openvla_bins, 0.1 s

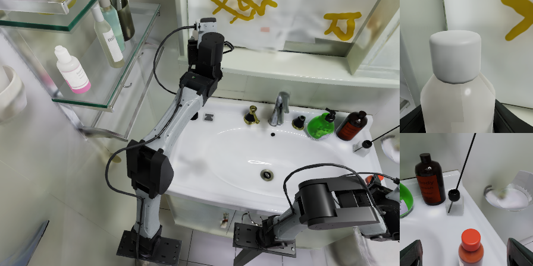R 604 161 752, 48 -57 66, 87 41 -28, 69. L 0 -302 750, -18 -77 61, 98 -13 13, 46. Camera 881, -1 -57 -82

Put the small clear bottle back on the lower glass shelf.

128 128 128 128 128 128 182 124 133 115 128 124 124 86
